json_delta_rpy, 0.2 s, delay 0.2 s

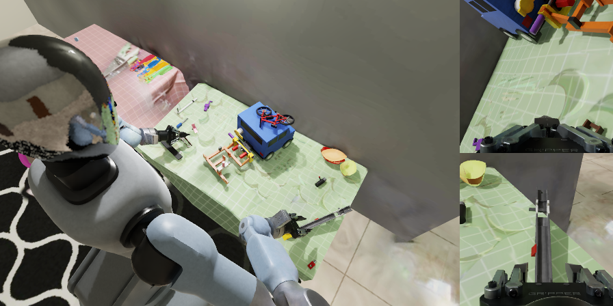R 452 -393 69, 70 -41 -59, -46 -88 6, 44. L 446 284 67, 82 -26 -51, -57 -39 -72, 0. Camera -15 -393 1122, 41 36 -84, 67 -75 0

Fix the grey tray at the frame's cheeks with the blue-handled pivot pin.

{"right": {"grip": 0.44}, "left": {"position": {"x": -2.0, "y": 11.5, "z": -1.8}, "rotation": {"roll": -3.4, "pitch": 3.5, "yaw": 5.8}}}
